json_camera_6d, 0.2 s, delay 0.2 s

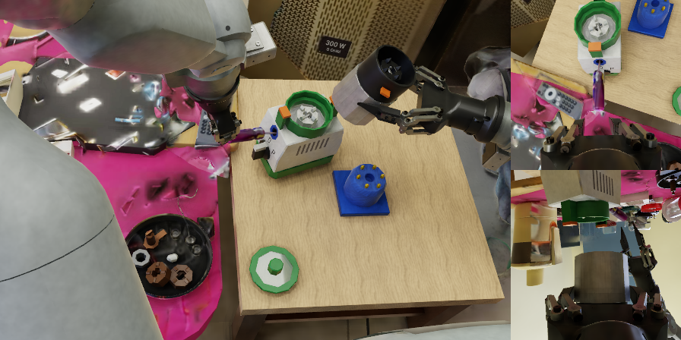R 166 -123 827, -96 -27 3, -24 78 -57, 75. L -55 -60 864, -1 30 95, 40 88 -27, 35. Camera 869, 14 -51 -85
{"right": {"position": [0.166, -0.123, 0.827], "rotation": [-0.131, 0.559, 0.819, -0.242, 0.783, -0.573], "gripper": 0.075}, "left": {"position": [-0.055, -0.060, 0.864], "rotation": [0.916, -0.380, 0.128, 0.401, 0.875, -0.271], "gripper": 0.035}}

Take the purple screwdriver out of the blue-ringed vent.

{"right": {"position": [0.166, -0.123, 0.828], "rotation": [-0.131, 0.559, 0.819, -0.240, 0.783, -0.573], "gripper": 0.034}, "left": {"position": [-0.029, -0.060, 0.879], "rotation": [0.926, -0.376, 0.045, 0.374, 0.890, -0.261], "gripper": 0.036}}
